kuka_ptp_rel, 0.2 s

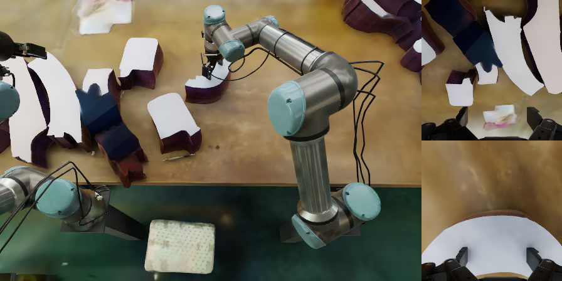R joints 118 -52 74 -113 -90 -30, 586 -15 100, 1 0 -100, -84 54 -1, 88. L joints 71 -127 111 -103 -81 -15, 371 527 448, 51 -1 -86, 2 100 0, 88. Camera -194 -20 1095, 41 2 -91, 1 -100 -1

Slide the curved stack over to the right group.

R: PTP_REL {A1 -0.71, A2 -0.91, A3 1.55, A4 -0.64, A5 -0.01, A6 -0.65}
R: GRIP(87.1)
